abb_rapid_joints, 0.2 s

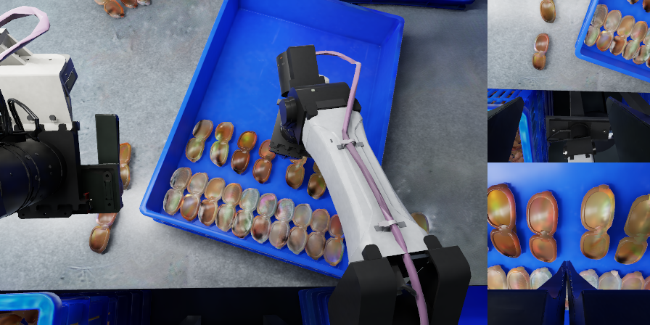R joints 8 113 92 -54 5 22, 401 -95 90, 27 -6 -96, -26 -97 -2, 0. L joints 12 86 110 -88 5 9, 271 199 307, 46 1 -89, 3 -100 0, 87. Camera 163 17 706, 33 -4 -94, -1 -100 4
T_ROB_R: MoveAbsJ [8.2,112.7,92.2,-54.4,5.4,22.4], vmax, fine, tool0;
T_ROB_R: g_MoveTo 0.0;
T_ROB_L: MoveAbsJ [11.9,85.5,110.0,-87.6,4.8,9.2], vmax, fine, tool0;
T_ROB_L: g_MoveTo 87.0;

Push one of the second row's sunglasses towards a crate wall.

T_ROB_R: MoveAbsJ [8.6,113.9,90.2,-52.4,6.8,24.5], vmax, fine, tool0;
